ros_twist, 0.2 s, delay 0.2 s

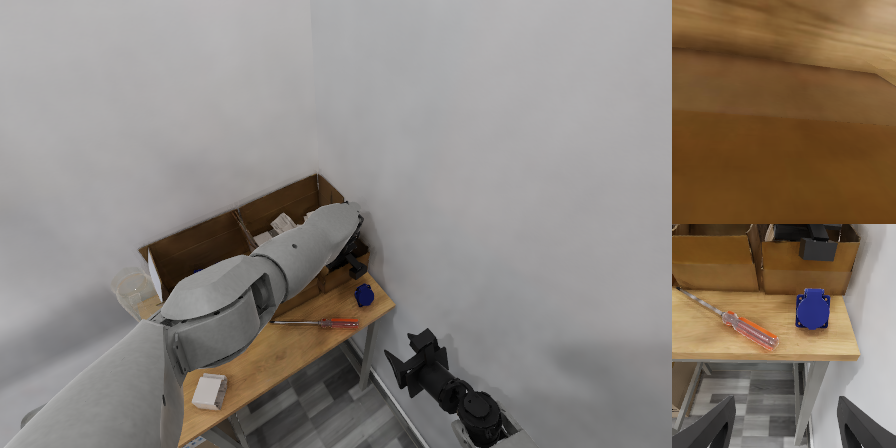R 445 -79 107, 76 49 -42, 55 -84 1, 63. L 713 84 38, 5 22 -97, -68 72 13, 1. Base. Camera 158 58 836, 67 1 -75, 1 -100 0

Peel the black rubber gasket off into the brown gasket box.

right_twist: {linear: {x: 0.000, y: 0.000, z: 0.000}, angular: {x: 0.00, y: 0.00, z: 0.00}}
right_gripper: {position: 0.064}
left_twist: {linear: {x: -0.005, y: 0.002, z: -0.024}, angular: {x: 0.01, y: 0.01, z: -0.01}}
left_gripper: {position: 0.000}
cmd_vel: {linear: {x: 0.000, y: 0.000}, angular: {z: 0.00}}
